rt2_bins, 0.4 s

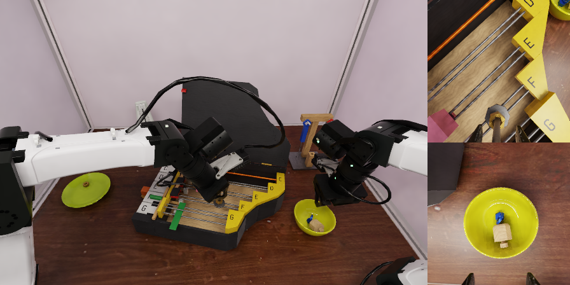R 202 -305 135, 18 2 -98, 6 -100 -1, 45. L 227 -26 156, 25 -41 -88, -85 -52 0, 31. Camera -163 -8 630, 78 -1 -62, -2 -100 -1

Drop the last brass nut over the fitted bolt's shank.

0 137 150 134 148 91 157 133 123 137 156 128 128 128 171
